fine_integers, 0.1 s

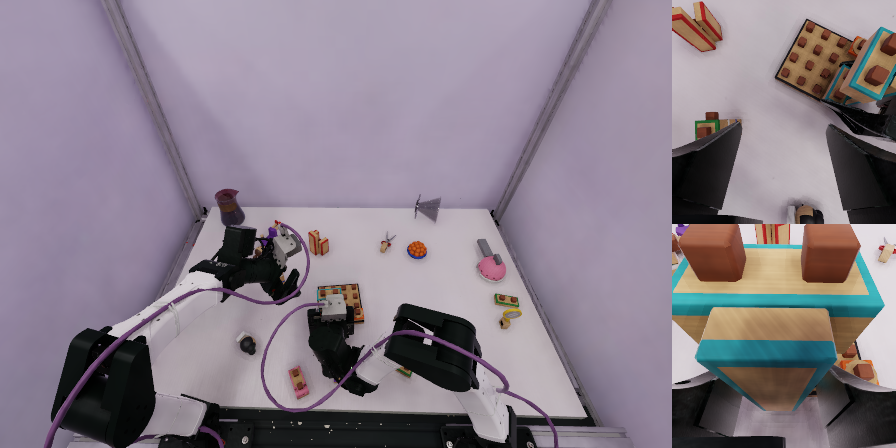R 299 46 49, 98 10 -15, 10 -99 0, 63. L 331 148 150, 46 -68 -57, -83 -55 -1, 85. Camera -126 16 825, 70 2 -71, 2 -100 -1
29857,4568,4863,-23278,-1205,-20109,6324,33103,14844,14955,21671,-11677,11348,8478

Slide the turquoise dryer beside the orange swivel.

29114,3336,1389,-24460,-2768,-19772,2170,33110,14853,14961,21681,-11660,11370,8500
